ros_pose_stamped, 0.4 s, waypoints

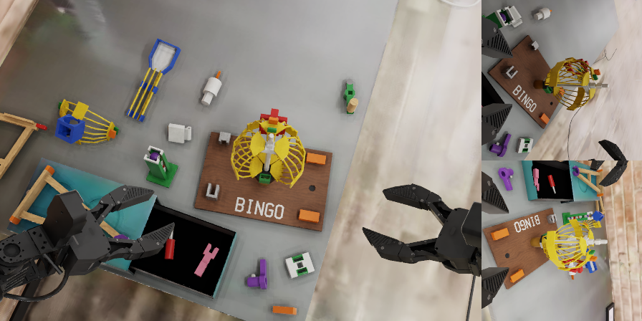R 351 -189 180, 44 69 -57, 84 -54 -1, 72. L 355 178 189, 45 -68 -58, -84 -55 -1, 62. Camera 154 42 1013, 33 0 -94, -1 -100 0
right_pose: {position: {x: 0.3507, y: -0.1893, z: 0.1803}, orientation: {x: -0.778, y: -0.425, z: -0.404, w: 0.225}}
right_gripper: {position: 0.0716}
left_pose: {position: {x: 0.3550, y: 0.1779, z: 0.1891}, orientation: {x: 0.782, y: -0.426, z: 0.403, w: 0.212}}
left_gripper: {position: 0.0615}

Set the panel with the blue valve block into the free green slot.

right_pose: {position: {x: 0.3506, y: -0.1890, z: 0.1804}, orientation: {x: -0.778, y: -0.425, z: -0.404, w: 0.225}}
right_gripper: {position: 0.0717}
left_pose: {position: {x: 0.3912, y: 0.2809, z: 0.2711}, orientation: {x: 0.781, y: -0.421, z: 0.408, w: 0.215}}
left_gripper: {position: 0.0623}
